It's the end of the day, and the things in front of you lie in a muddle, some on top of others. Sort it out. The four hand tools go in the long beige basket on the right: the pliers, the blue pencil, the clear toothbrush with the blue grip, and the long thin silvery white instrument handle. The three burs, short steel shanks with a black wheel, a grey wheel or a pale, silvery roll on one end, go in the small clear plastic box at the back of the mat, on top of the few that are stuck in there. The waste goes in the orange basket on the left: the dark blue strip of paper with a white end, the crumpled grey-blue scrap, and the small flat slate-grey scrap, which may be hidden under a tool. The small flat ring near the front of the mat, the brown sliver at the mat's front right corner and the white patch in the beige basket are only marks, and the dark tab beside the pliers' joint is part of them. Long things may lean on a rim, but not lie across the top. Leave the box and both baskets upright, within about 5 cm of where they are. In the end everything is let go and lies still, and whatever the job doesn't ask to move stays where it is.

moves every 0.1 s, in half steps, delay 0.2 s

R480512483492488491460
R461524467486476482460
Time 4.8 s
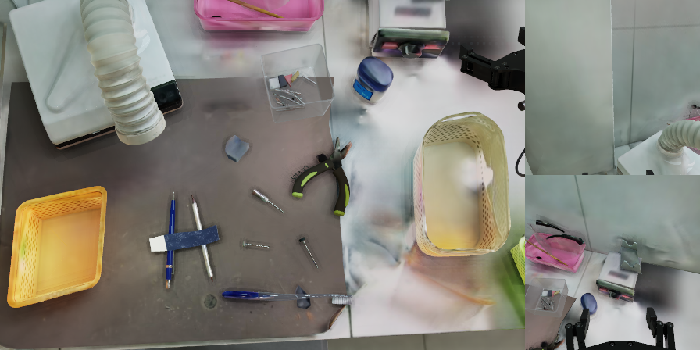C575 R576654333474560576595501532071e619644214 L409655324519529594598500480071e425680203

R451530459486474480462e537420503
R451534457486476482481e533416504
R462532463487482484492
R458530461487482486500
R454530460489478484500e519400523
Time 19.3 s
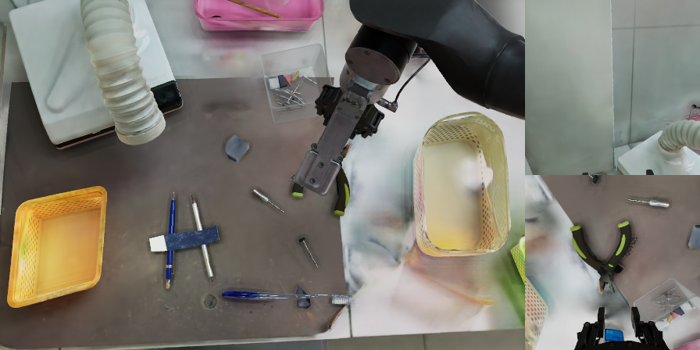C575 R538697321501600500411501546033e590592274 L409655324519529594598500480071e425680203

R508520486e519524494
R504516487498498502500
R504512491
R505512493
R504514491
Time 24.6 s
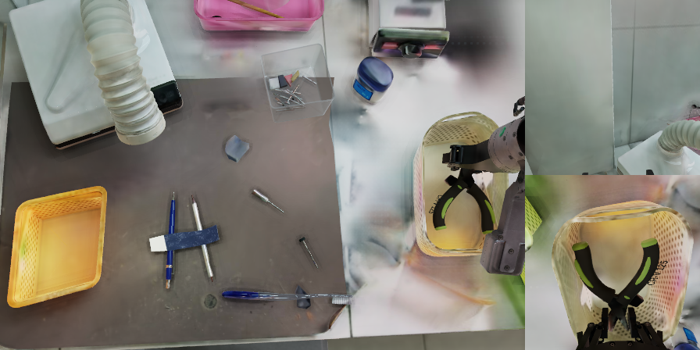C575 R582699307502599515401501512024e623603238 L409655324519529594598500480071e425680203

R502526498
R502522498
R502518500
R504518499
R502518500
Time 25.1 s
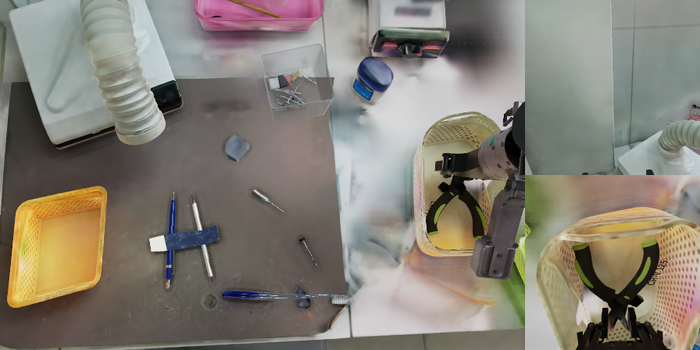C575 R582705307502599514401500512024e622604240 L409655324519529594598500480071e425680203

R502518500
R502512500
R504506499
R502504502
R502504502
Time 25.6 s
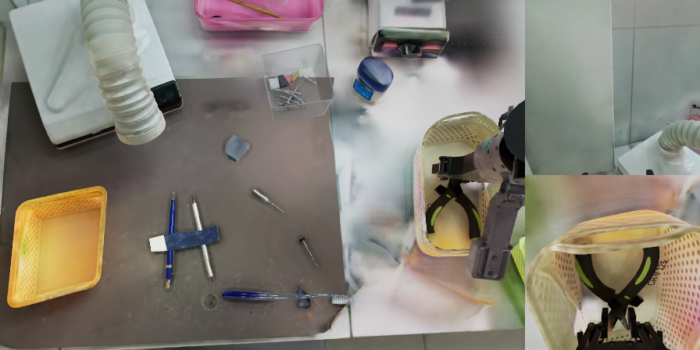C575 R582708307502599514401501512024e622605241 L409655324519529594598500480071e425680203

hold
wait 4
R500500500500500500514
R500500500500500500510
R500500500500500500508
hold
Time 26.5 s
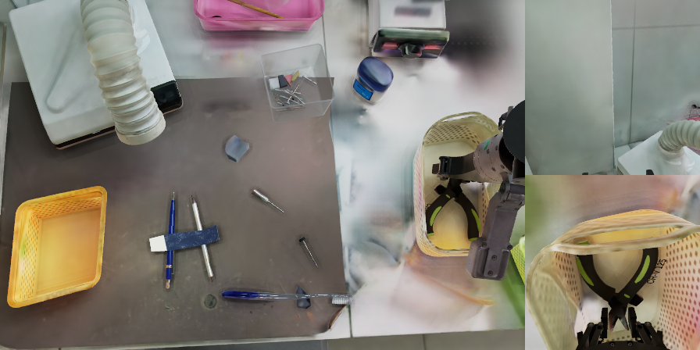C575 R582709307503599514401501512029e622605241 L409655324519529594598500480071e425680203

hold
hold
R500466498500504502500
R498430498500506502500
R485426499500520502500
R476440494501534504500
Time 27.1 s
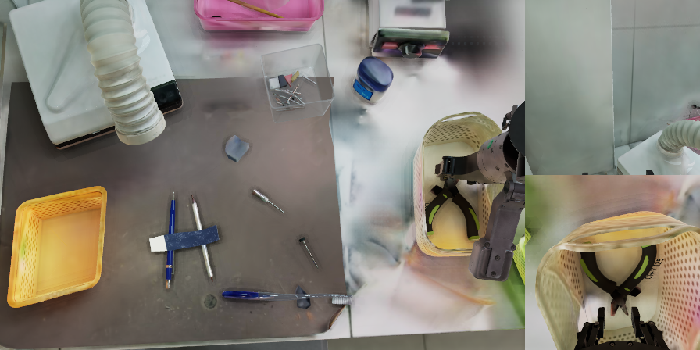C575 R583705306503599513401501514033e622605240 L409655324519529594598500480071e425680203

R460454481499536504491
R448460473498536502491
R462476481498518502493
R457486480498516502500
R445490470498528502500
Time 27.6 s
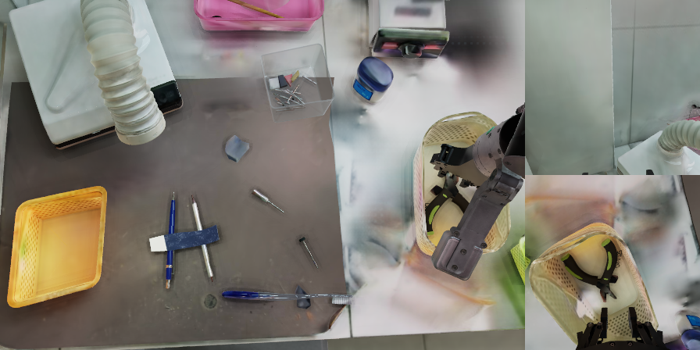C575 R575693302504599511409499542025e623602239 L409655324519529594598500480071e425680203

R450492471498518502500
R451498469498520502500
R442500464498528502500
R449500469496518503500
R451502469496520503500e478478535
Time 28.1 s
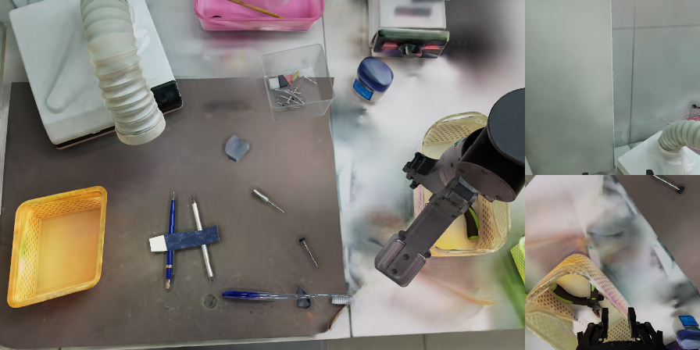C575 R563691296504599509422497562024e621601243 L409655324519529594598500480071e425680203

R442504464496528503500e472476542
R453500470498518500500
R453504468498520500500
R442508462496528503500
R451506467496520503500
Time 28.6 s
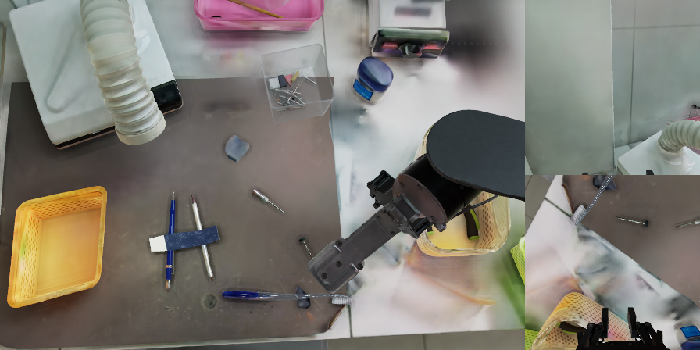C575 R550691289504600507437497578024e615598252 L409655324519529594598500480071e425680203

R453508466498520502500e470498536
R443512460498528502500e464506544
R456510464496518501500
R454512462496518503500
R447518459496528503500
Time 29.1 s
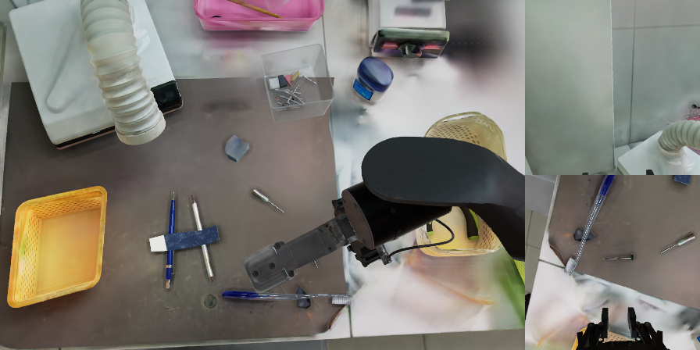C575 R538694281504600504458498591024e608599262 L409655324519529594598500480071e425680203

R455516460494520503500
R457520459494520503500
R458520461498524502500
R463520468502526500500e433454544
R478516480502520498500e447464531
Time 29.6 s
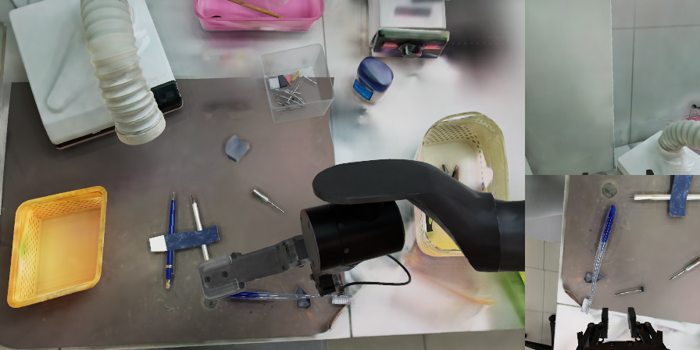C575 R526697272501600500477500597024e600605269 L409655324519529594598500480071e425680203

R484516481502518498500e462490524
R485514487502514498500
R484514481498510500500
R484512483498508502500
R489508486498508502500e474474511
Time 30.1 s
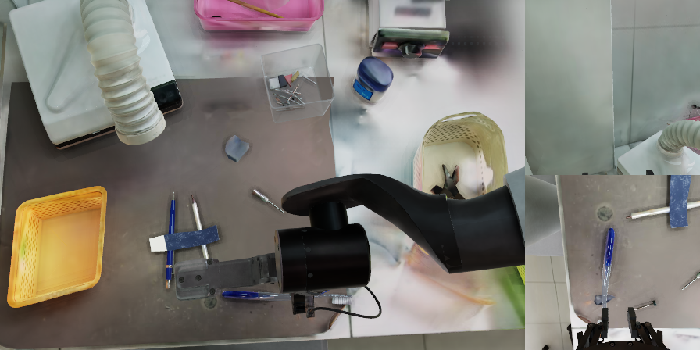C575 R521701267502600501492499600024e591601275 L409655324519529594598500480071e425680203

R489506488498506500500e466458513
R495504497502504498500
R493506493500506500500
R492508491498506500500e471472508
R497506493e474470505
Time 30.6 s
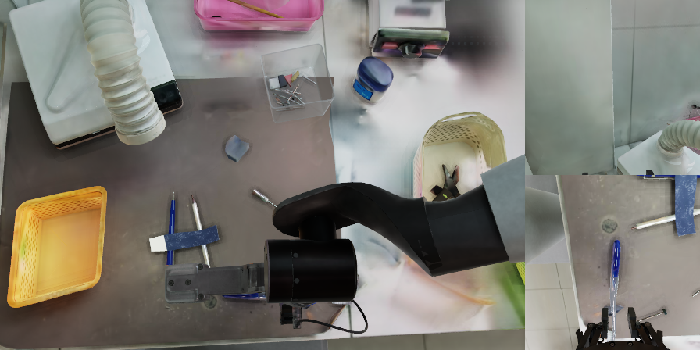C575 R518703264501600500499500600024e585598278 L409655324519529594598500480071e425680203

hold
hold
hold
hold
R502514498
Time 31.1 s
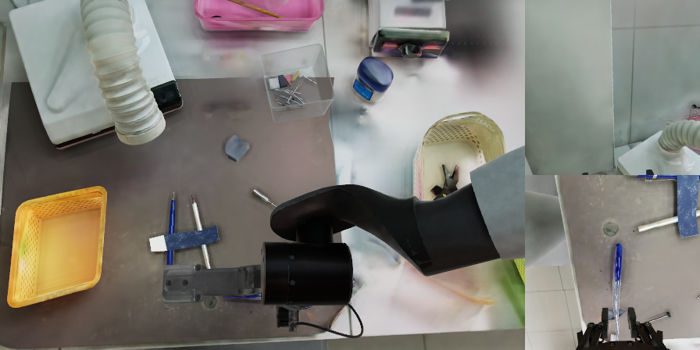C575 R518704263501600500500500600024e582596279 L409655324519529594598500480071e425680203

R504528499
R504544499
R502554498e480524512
R503538495e481512508
R504520497
R500508500500498500476
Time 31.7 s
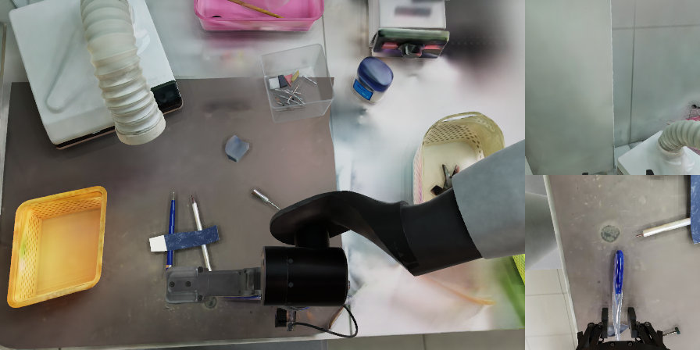C575 R518713263500600500501500600024e579600280 L409655324519529594598500480071e425680203

R500506500500498500476
R500504500500500500487
R500502500500500500491
R500488500500500500491
R500476500500500500491
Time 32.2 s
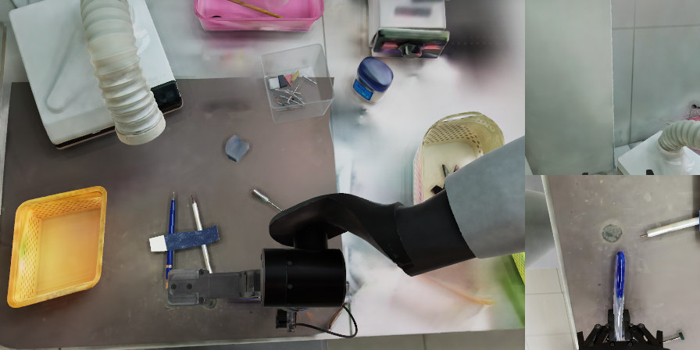C575 R518715263501600499500501600010e579600280 L409655324519529594598500480071e425680203

R505454505
R512438508
R508458509
R501486506
hold
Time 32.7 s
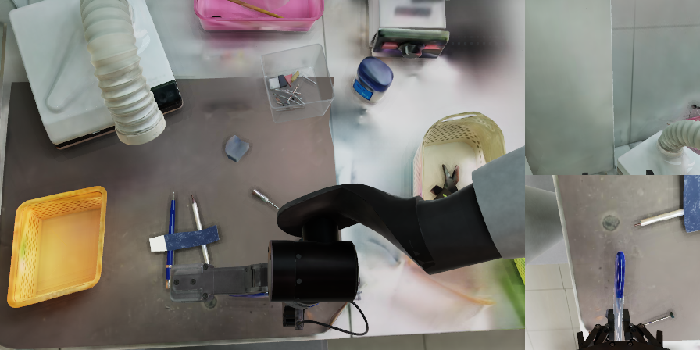C575 R520706264501600499500501600010e582594278 L409655324519529594598500480071e425680203

hold
R514474520504484497491
R528450539505468495491
R542436559507464495491
R555434565507464493491e520398445
R557446560507470493491e519414443
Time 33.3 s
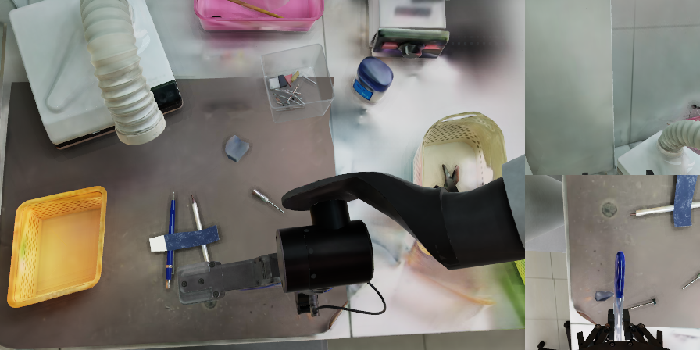C575 R524699269503600501484500599010e586587274 L409655324519529594598500480071e425680203

R557456554509474494491
R551464543505478495491
R555470540505478495491e543482457
R559474543507476495491e555500457
R556478536504480497491
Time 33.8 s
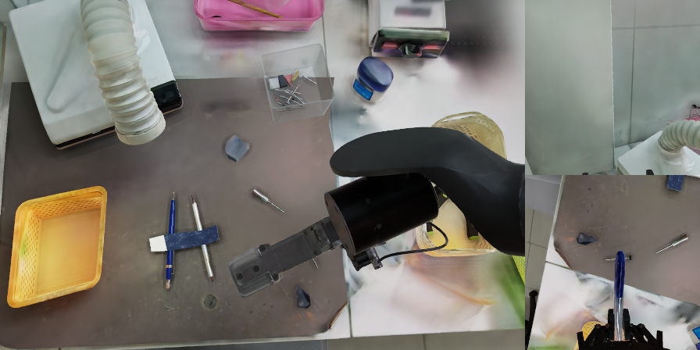C575 R537687281508599507457497590010e592570262 L409655324519529594598500480071e425680203

R558482536504480497491
R563484539505478495491e573544457
R559488533504478497491
R557494530502478500491
R563496531504478497491
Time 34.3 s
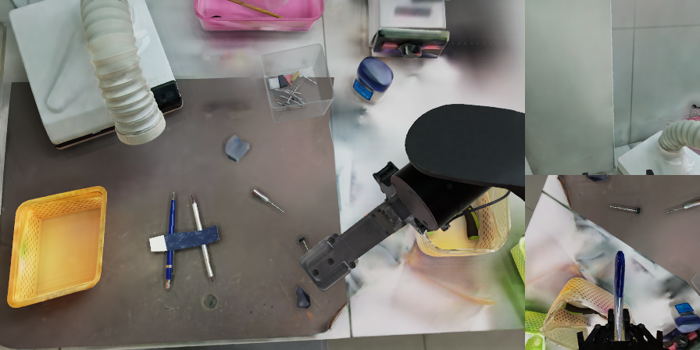C575 R553682291510599513437496577010e606574251 L409655324519529594598500480071e425680203

R563498531504480497491
R563506529504480497491
R565512528503478495491
R561516523501478496491
R552528518503474495491e527558462
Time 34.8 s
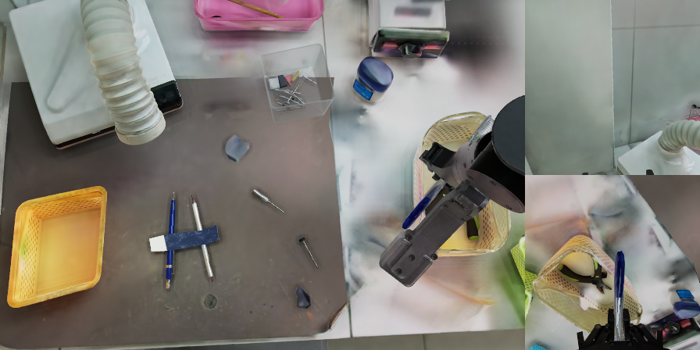C575 R569682299511598519421497561010e619588239 L409655324519529594598500480071e425680203

R545542514505468495491e524560465
R528560497501468496491
R514568489501472496491
R506554487499482496491
R503544485498494500491e503528495
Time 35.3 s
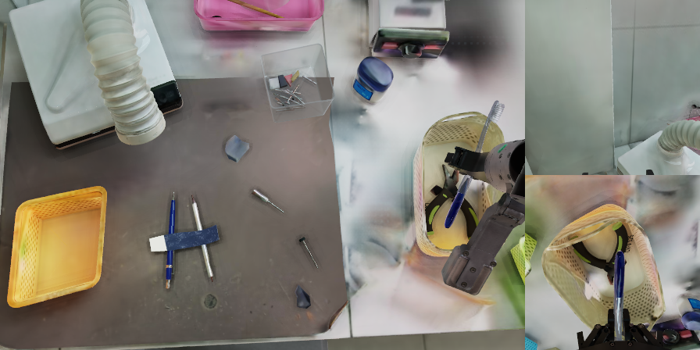C575 R580691303510596526407500536010e625599232 L409655324519529594598500480071e425680203

R502540491e504530497
R501542485
R500534490
R501524494
R501520496e500518500
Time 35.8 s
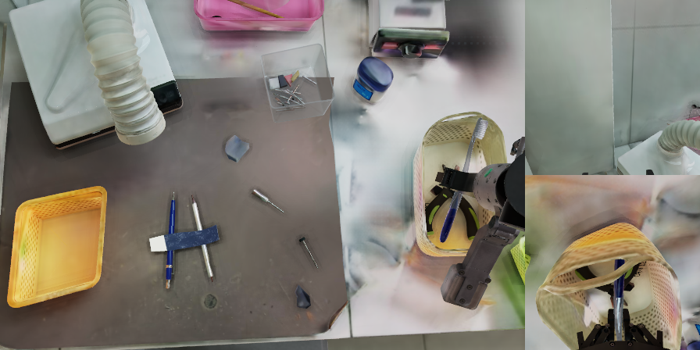C575 R581702301509596527405500531010e625604231 L409655324519529594598500480071e425680203

R501518496e502522498
R502520491
R501518494
R500514498
R502512498
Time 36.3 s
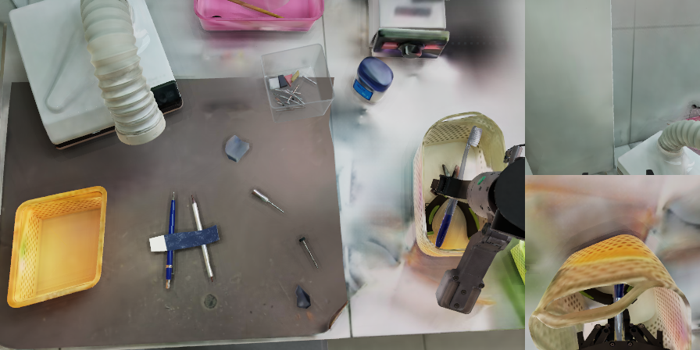C575 R581706300509596526405500531010e625606232 L409655324519529594598500480071e425680203

R502506498
hold
hold
hold
R500502500500500498514
R500502500500500498511
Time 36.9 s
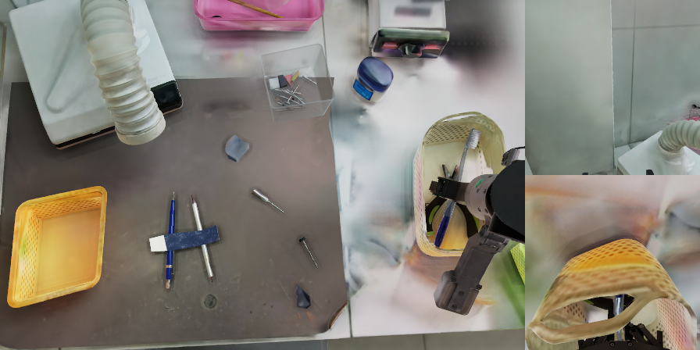C575 R581708300509596526405500531010e625606233 L409655324519529594598500480071e425680203

R500500500500500500509
hold
hold
hold
R497464507498494500500
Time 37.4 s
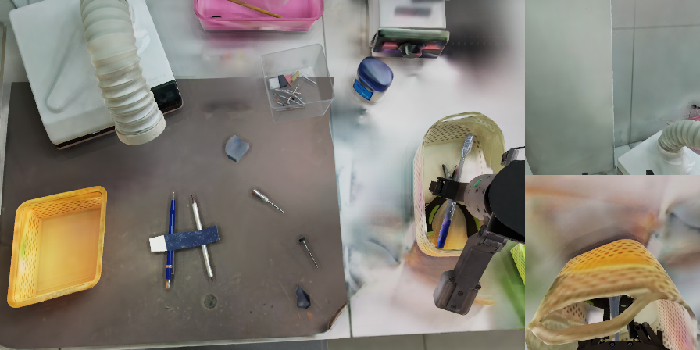C575 R581708300509596526405501531020e625606233 L409655324519529594598500480071e425680203

R494426511498490500500
R474412513498480500500
R458420502492470500500
R443444491492472500500
R436462486496476499500
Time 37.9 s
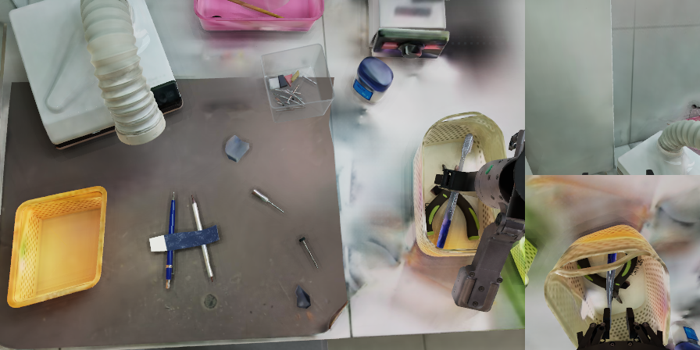C575 R578696299507597522402502520020e625605231 L409655324519529594598500480071e425680203

R434472476494476499500
R458482486496484501500
R458490484496484499500
R442494475494480499500
R431494471494476499500
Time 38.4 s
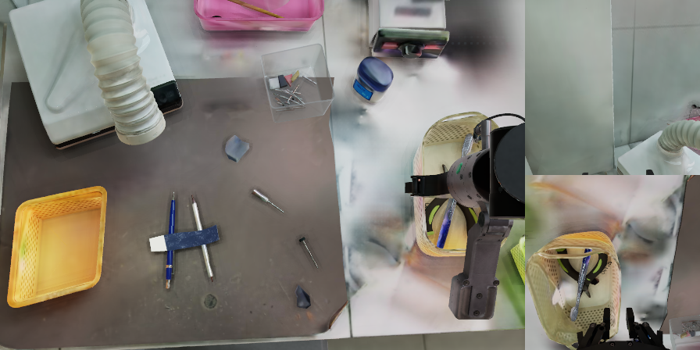C575 R565688295503598517400503501020e623601238 L409655324519529594598500480071e425680203

R457496480496484499500
R457502478496484499500
R443508470494480499500
R432512464492476500500
R457508478494484499500
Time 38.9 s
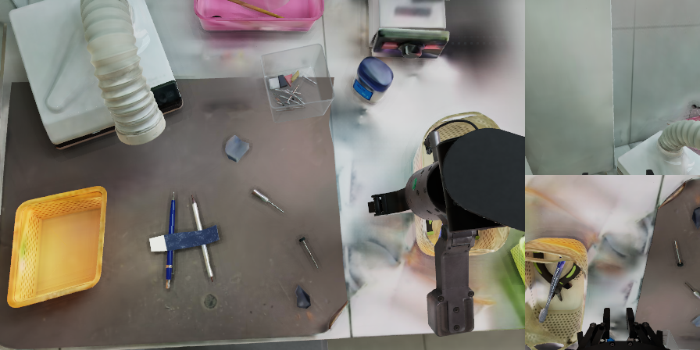C575 R551688289502599513401504485020e618597247 L409655324519529594598500480071e425680203

R459518479494484499500
R450530473492480500500e455486552
R448534472492480500500e450488555
R468524484496486499500
R477526488496488499500
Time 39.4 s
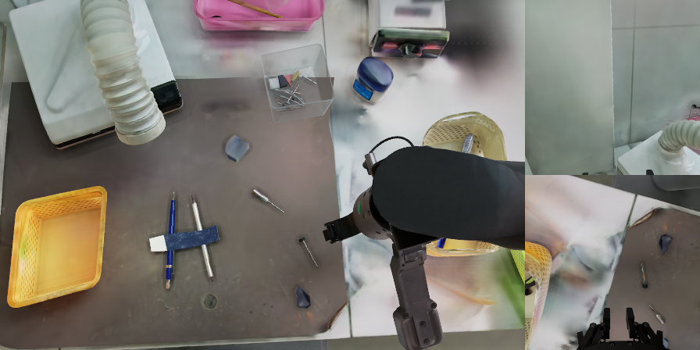C575 R538693282500600506405502468020e609595259 L409655324519529594598500480071e425680203

R480530490496488499500
R482530489496488499500
R486526491496492499500
R490520492496494501500
R493516493498494500500
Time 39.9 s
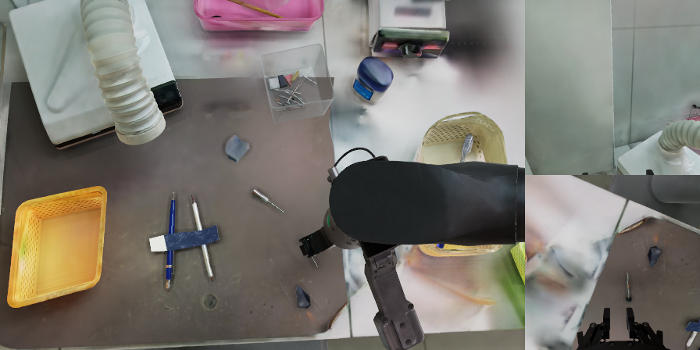C575 R532699280500600503409502458020e602596267 L409655324519529594598500480071e425680203

R493514495498494498500
R493514495
R493512497498496500500
R493512495498496500500
R495510497
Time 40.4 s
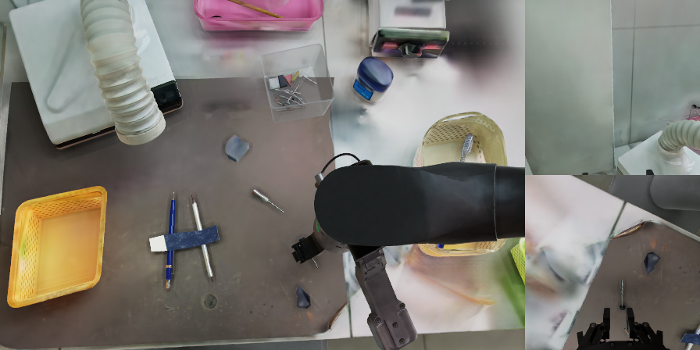C575 R530703279500600501411501454020e599598269 L409655324519529594598500480071e425680203

R498504498
hold
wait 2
R494514501500498500500
R490528502500496500500
R492546500
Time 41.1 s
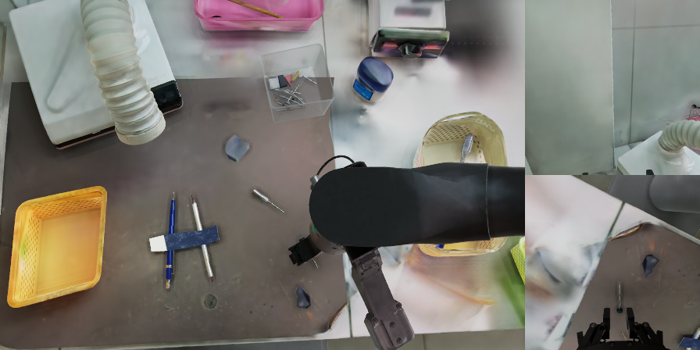C575 R529705278500600501412501452020e598599271 L409655324519529594598500480071e425680203

R496556499
R499542496
R501524496
R500512498500498500480
R500510498500498500480e504516499
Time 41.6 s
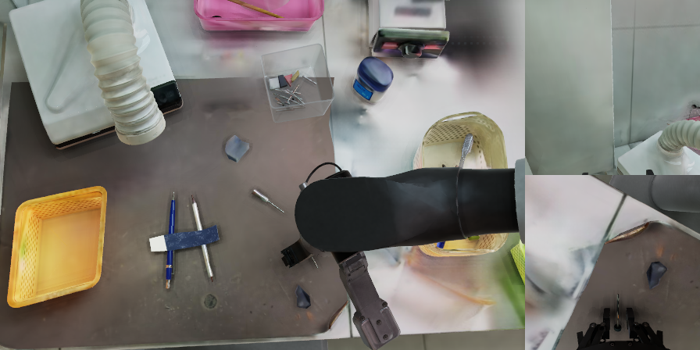C575 R528714279500600501413501451020e594605274 L409655324519529594598500480071e425680203

R502506498500500500490e506514497
hold
R500490500
R500476500
R498452509
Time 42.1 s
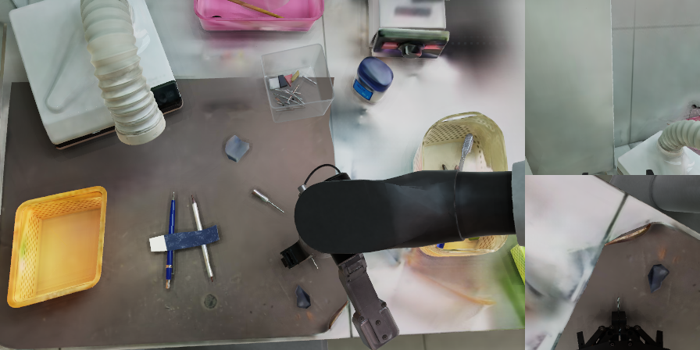C575 R528715279500600501413501451001e595606273 L409655324519529594598500480071e425680203

R497438517
R497458517
R498484509
hold
hold
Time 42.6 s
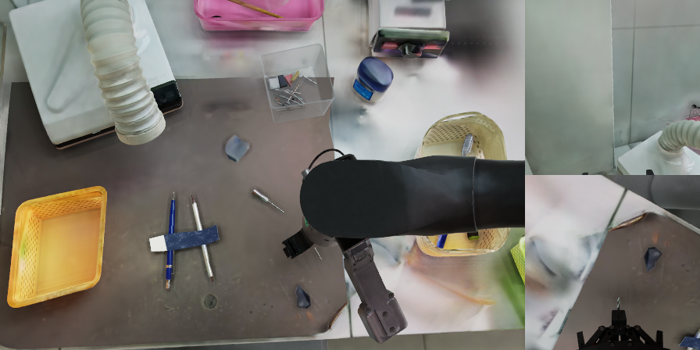C575 R527706281500600501413501451001e596601272 L409655324519529594598500480071e425680203

hold
R498478529500492500499
R493460560500484500499
R492462583502486502499
R491472579502488500499
R493478577502488500499
R493486548502494500499
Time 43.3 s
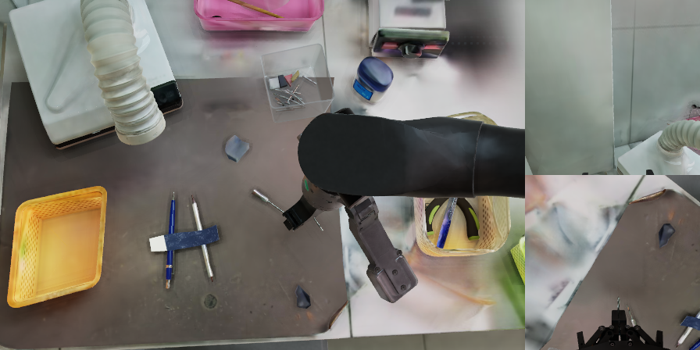C575 R527700291500600500418500442001e594598273 L409655324519529594598500480071e425680203

R495490548502494500499
R493490560500490500499
R492490575500490502499
R495496546500494502499
R494500544500494500499
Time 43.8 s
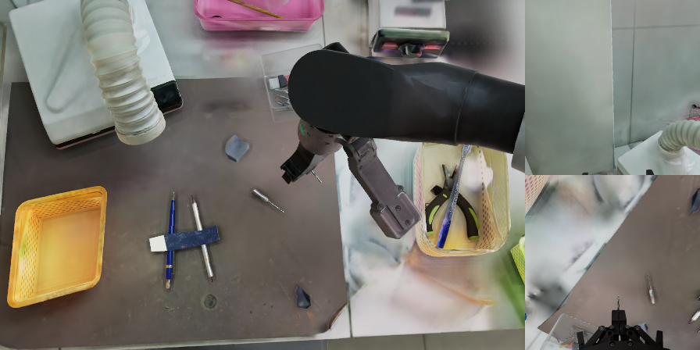C575 R525696307500600501424501435001e589598276 L409655324519529594598500480071e425680203

R493500558500490500499e467506517
R490498573500490500499e453494519
R497498547500494498499
R497500547502494500499
R495506560500490500499e448484516
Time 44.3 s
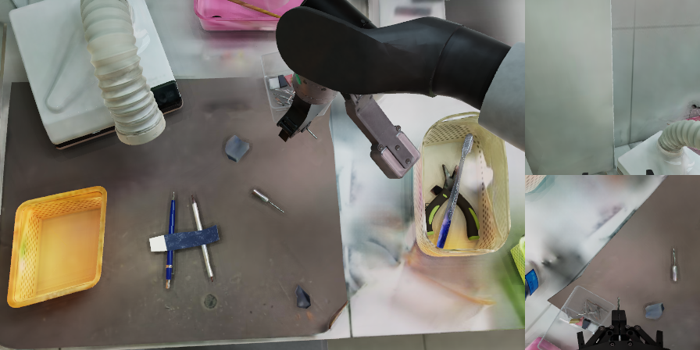C575 R524696321500600500430500429001e582600279 L409655324519529594598500480071e425680203

R497506570500490498499e436488519
R500500551504494497499
R499512537502492500499
R498524533500488500499
R500526531500490498499e449496508
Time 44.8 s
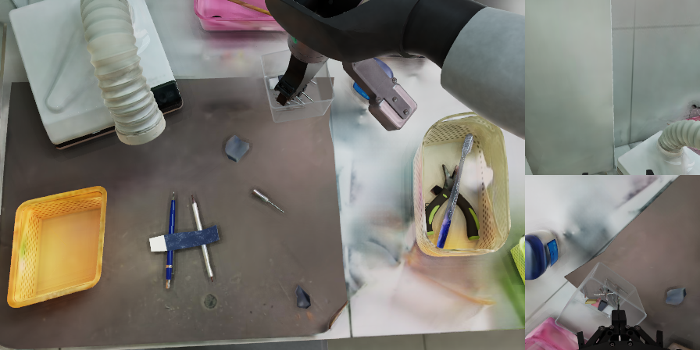C575 R522696334500600501436500423001e571598282 L409655324519529594598500480071e425680203

R499516516e462488503
R506512511502496498499
R503518506500494500499
R503520504500494498499
R500518502500494498499
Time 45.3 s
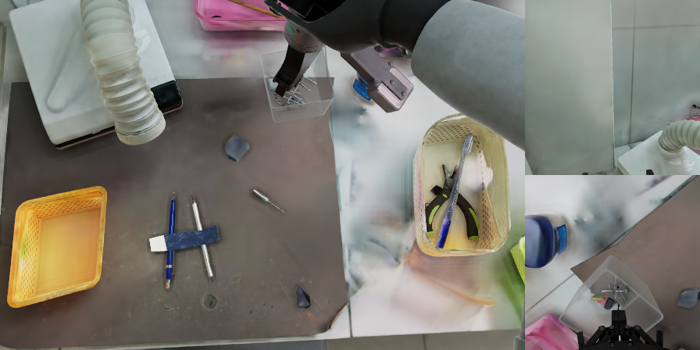C575 R522701339499600501442500419001e564598284 L409655324519529594598500480071e425680203

R501516504
R501518504500496500499
R500518502
R502514500500496500499
R502508502
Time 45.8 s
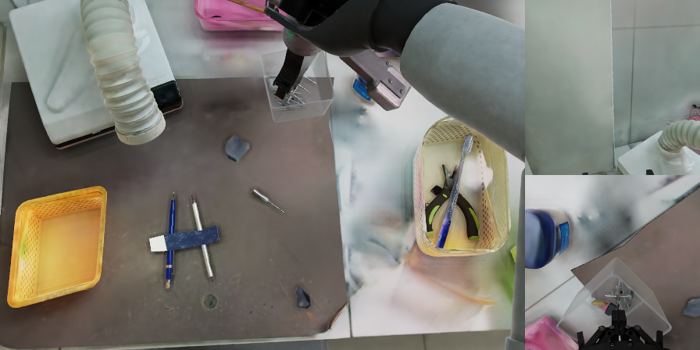C575 R522705340500600501445500416001e562600284 L409655324519529594598500480071e425680203

hold
hold
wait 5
R498512502
R497522507
R498518502500500500514
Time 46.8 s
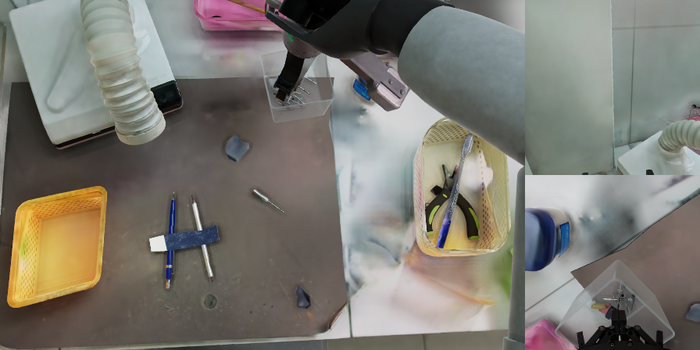C575 R522707340500600501447500415001e561601284 L409655324519529594598500480071e425680203

R500506500500500500512
R500500500500500500509
hold
hold
hold
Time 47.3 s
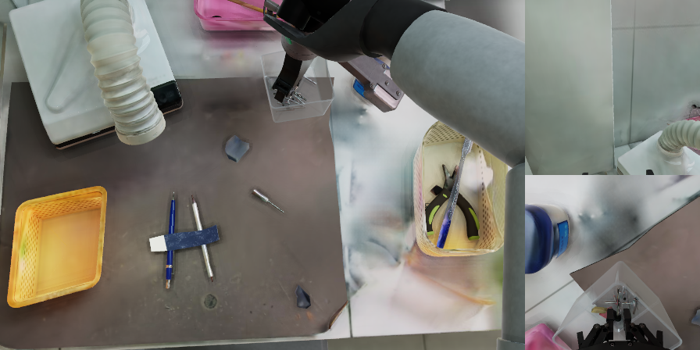C575 R522709341500600501447501415012e560603285 L409655324519529594598500480071e425680203

hold
R499468494
R498438490500502500500
R491426475502504500500e537454489
R486432458502504500500
R478452439498502502512
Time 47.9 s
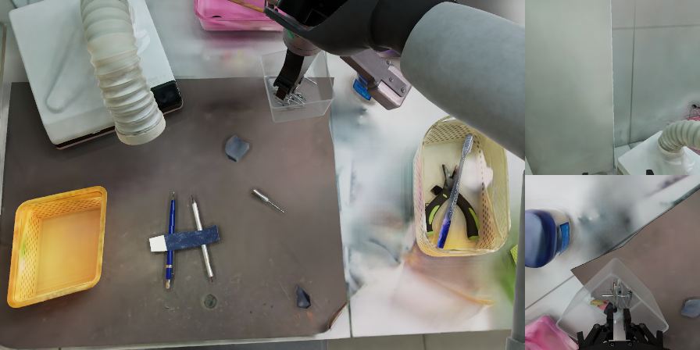C575 R522702339501600501446501416012e563599284 L409655324519529594598500480071e425680203

R480468437500502502512
R482478438500502502508e513454485
R481488436e499446486
R492492438502502498500
R488498437
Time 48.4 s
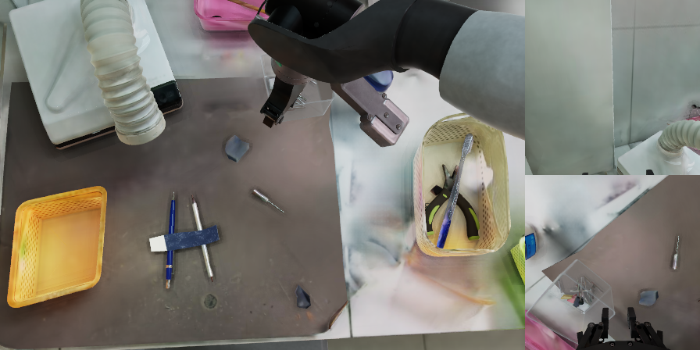C575 R517693324499600500443500418024e571590281 L409655324519529594598500480071e425680203

R489510441
R487520441500502500500
R489522443
R493512465
R497516476
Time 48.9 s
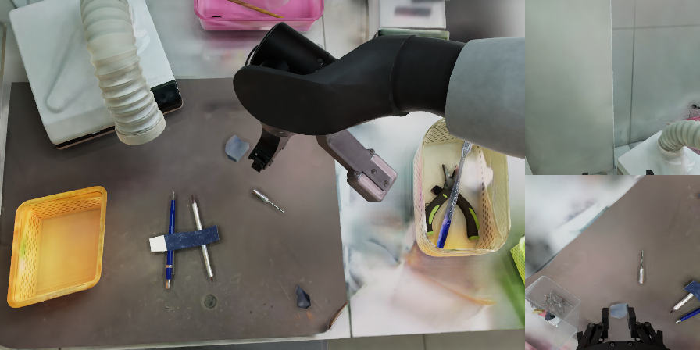C575 R513695308499600501441500420024e571584279 L409655324519529594598500480071e425680203

R496522480
R495526476500502498500
R496520480
R499516484e509524506
R499514486e515526505
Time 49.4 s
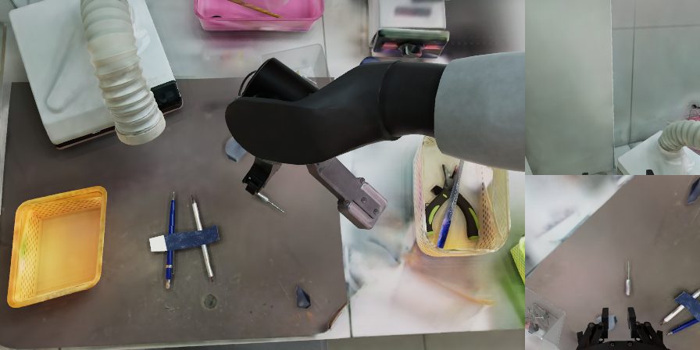C575 R512700303500600501440501420024e570585279 L409655324519529594598500480071e425680203

R495514485
R496512489
R496512489
R498510488
R500506492e507512503
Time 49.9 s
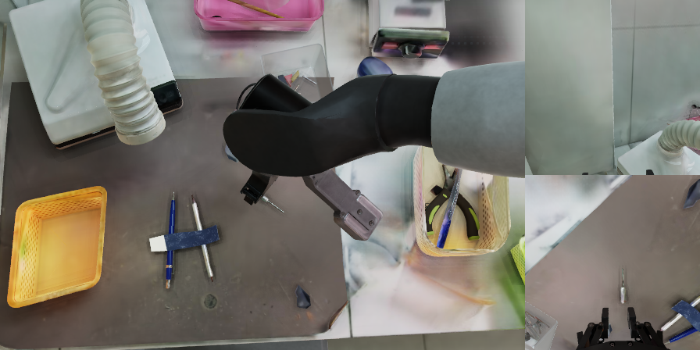C575 R512703300500600501440501420024e571589280 L409655324519529594598500480071e425680203

R499502496e508510500
hold
hold
hold
hold
